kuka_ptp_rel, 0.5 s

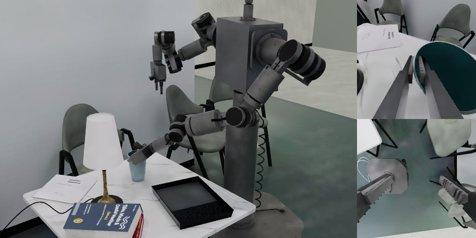R joints 144 -53 42 116 72 -117 -116, 292 -436 270, -3 1 -100, 1 -100 -1, 78. L joints -121 -102 144 -40 -44 15 22, 579 58 115, 50 -65 -57, -76 -65 7, 8. Camera 941 1681 905, -32 -88 -34, -94 34 0

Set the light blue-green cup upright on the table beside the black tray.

L: PTP_REL {A1 1.92, A2 2.42, A3 0.06, A4 -6.67, A5 7.98, A6 2.47, A7 -8.27}
L: GRIP(39.7)
